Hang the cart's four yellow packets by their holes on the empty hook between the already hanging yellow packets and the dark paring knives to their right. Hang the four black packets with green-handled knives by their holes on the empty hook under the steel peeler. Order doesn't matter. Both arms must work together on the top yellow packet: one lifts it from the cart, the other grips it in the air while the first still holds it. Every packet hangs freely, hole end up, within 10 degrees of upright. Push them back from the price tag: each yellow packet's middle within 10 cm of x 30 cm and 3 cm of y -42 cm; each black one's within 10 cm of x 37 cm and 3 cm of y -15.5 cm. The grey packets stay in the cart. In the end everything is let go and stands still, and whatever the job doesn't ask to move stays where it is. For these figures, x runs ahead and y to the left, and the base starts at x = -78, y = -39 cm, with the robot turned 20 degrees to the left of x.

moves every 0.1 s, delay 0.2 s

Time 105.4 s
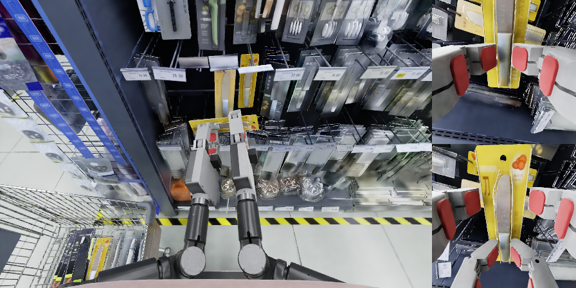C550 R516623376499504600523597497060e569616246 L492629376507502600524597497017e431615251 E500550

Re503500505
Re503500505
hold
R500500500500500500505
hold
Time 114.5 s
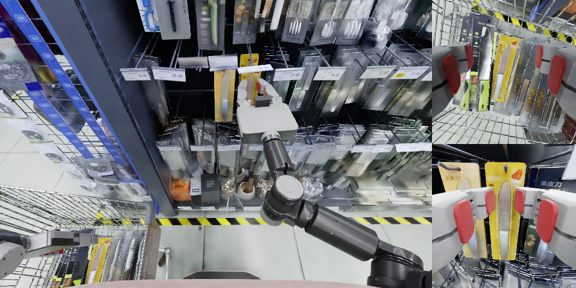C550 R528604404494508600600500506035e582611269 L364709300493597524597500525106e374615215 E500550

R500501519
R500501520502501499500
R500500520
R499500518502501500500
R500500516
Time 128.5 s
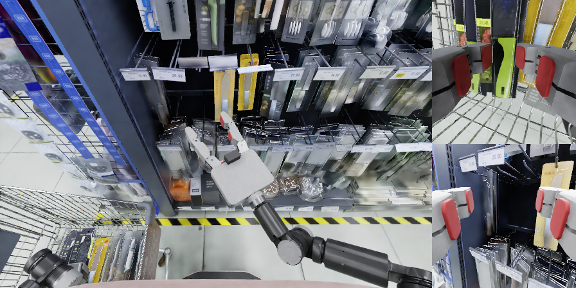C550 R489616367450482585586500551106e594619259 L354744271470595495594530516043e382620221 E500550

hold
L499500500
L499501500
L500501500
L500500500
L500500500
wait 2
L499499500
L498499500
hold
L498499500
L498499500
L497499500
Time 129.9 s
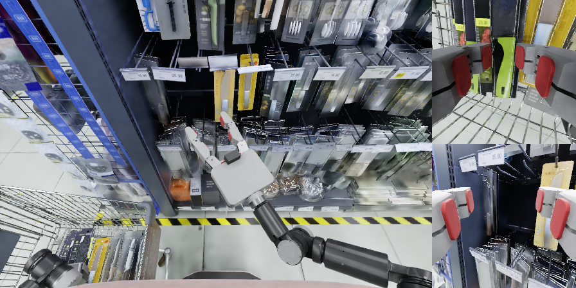C550 R489616367450482585586500551106e594619259 L354745271471595495594530516043e382620221 E500550

hold
L498499500
L498499500
L498499500
L498500500
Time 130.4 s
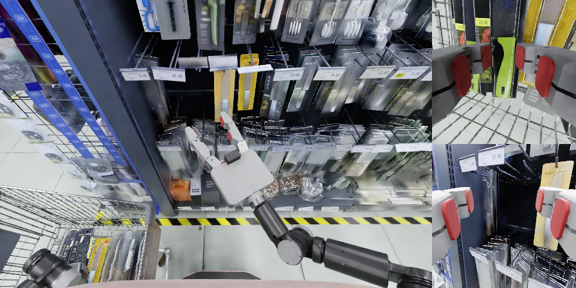C550 R489616367450482585586500551106e594619259 L353744271471596495594529517043e382620221 E500550

L498500500
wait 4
L499499500
L498498500
L499498500
L499499500
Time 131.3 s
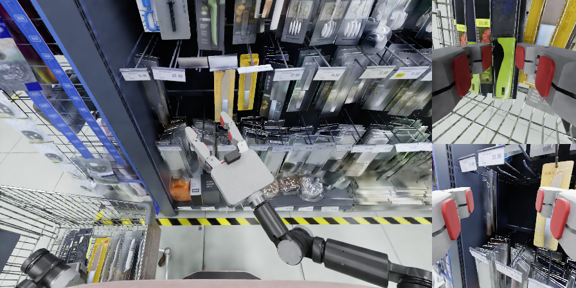C550 R489616367450482585586500551106e594619259 L353744271471596495594529517043e381620221 E500550

L498499499
L498499500
L498499500
L497499500
L498500499
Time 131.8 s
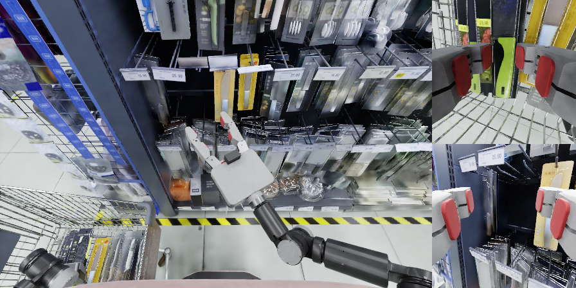C550 R489616367450482585586500551106e594619259 L352744271471596495594529517043e380619221 E500550

hold
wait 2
L500500501500500499507
L499501501500500498507
L498501502
L499501501
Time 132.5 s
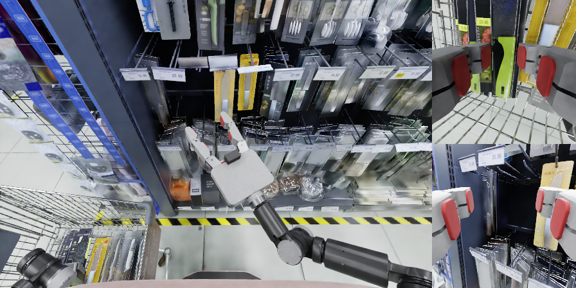C550 R489616367450482585586500551106e594619259 L351744270472596495594528517047e380619221 E500550

L500501500
L500501500500500499496
hold
L499501500
L500501500500500500496
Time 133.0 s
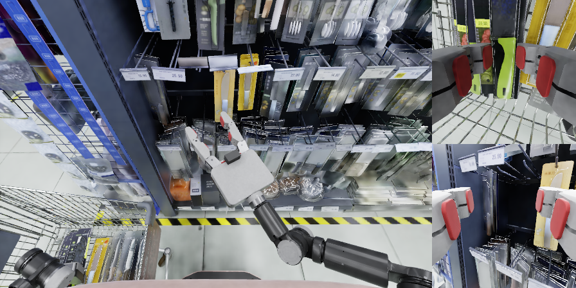C550 R489616367450482585586500551106e594619259 L351745271473596495595527517039e379619221 E500550

L500501500
L500501500500500499507
L500500500500500499489
L500500500500500500491
hold
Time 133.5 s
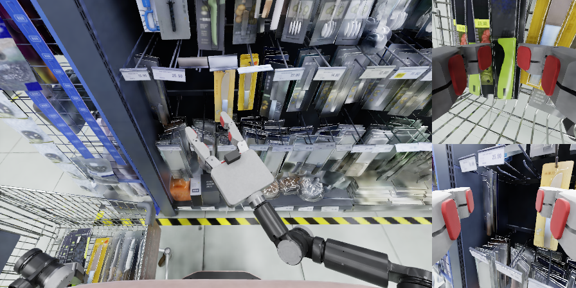C550 R489616367450482585586500551106e594619259 L351745271473596495595527517030e379619221 E500550

L500500501500500500505
L500499500
L501498500
hold
hold
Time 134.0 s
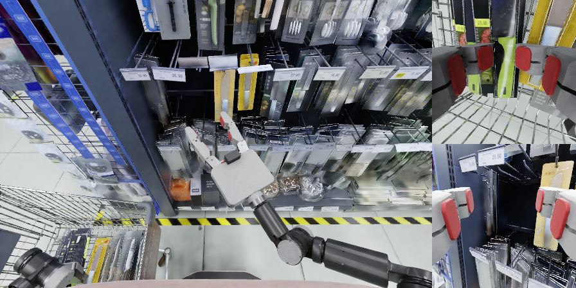C550 R489616367450482585586500551106e594619259 L350745271473596495595528516022e379619221 E500550

hold
hold
L500499500500500500512
L500499500500500500512
L500499500500500500519
L500499501500500500522
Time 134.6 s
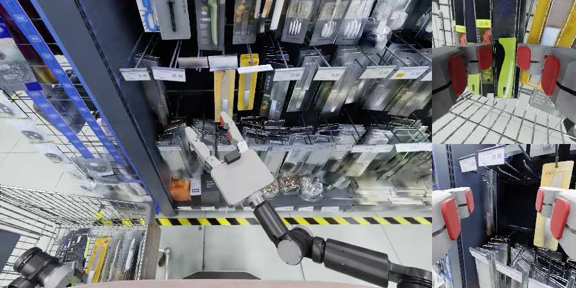C550 R489616367450482585586500551106e594619259 L350744271473596495595527517031e379619221 E500550

L499501501
hold
L499501501
hold
L500501500
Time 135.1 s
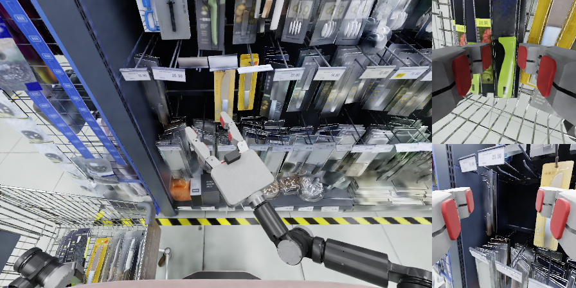C550 R489616367450482585586500551106e594619259 L350745271473596495595527517046e379619222 E500550

L500501500
L499501500
L499502500
hold
L500501500
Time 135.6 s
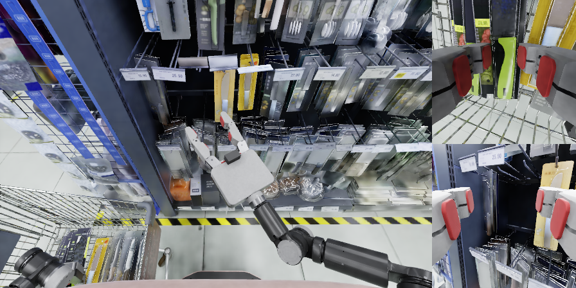C550 R489616367450482585586500551106e594619259 L350746271473596495595527516048e379619222 E500550

hold
hold
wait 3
L500498500
L501497500
hold
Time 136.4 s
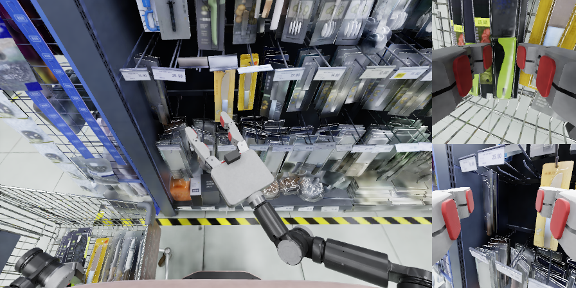C550 R489616367450482585586500551106e594619259 L350746271473596495595528516047e379619222 E500550

hold
hold
hold
hold
hold
